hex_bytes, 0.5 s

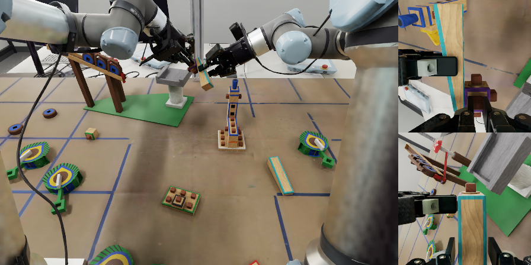R 17 354 708, -85 53 6, 51 78 38, 42. L -34 332 742, 50 78 38, -85 52 5, 13. Camera 587, 0 67 75, 100 1 0

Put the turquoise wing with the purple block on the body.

799802805800800800836800800800800800800FF6
